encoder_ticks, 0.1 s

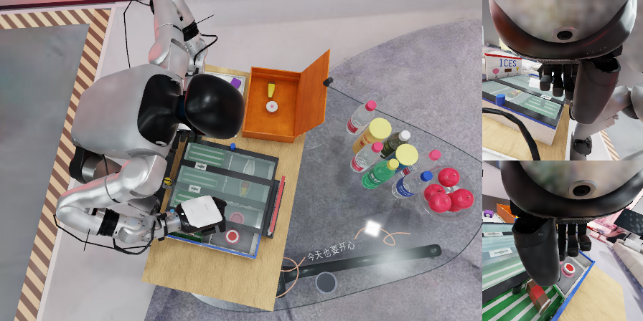R joints 22 -28 -31 -41 -89 -27 -19, 133 -176 252, 17 -11 -98, 74 67 6, 38, tips 7 83 206, -10 173 199, -14 78 131, -32 79 122, -52 87 115. L joints 4 68 -10 -30 73 -39 33, -14 37 287, -58 -30 -76, -9 95 -30, 29, tips -57 -95 195, -71 -170 185, -50 -79 119, -66 -79 108, -83 -83 96. Camera 234 -315 1457, -4 27 -96, 99 16 0
2298,1732,1698,1586,1035,1746,1837,38,7,83,206,-10,173,199,-14,78,131,-32,79,122,-52,87,115,2089,2824,1938,1702,2873,1608,2427,29,-57,-95,195,-71,-170,185,-50,-79,119,-66,-79,108,-83,-83,96

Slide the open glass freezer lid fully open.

2299,1733,1699,1591,1040,1747,1834,31,7,83,206,-10,173,199,-14,78,131,-32,79,122,-51,87,115,2089,2824,1938,1702,2873,1608,2427,30,-57,-95,195,-71,-170,185,-50,-79,119,-66,-79,108,-83,-83,96
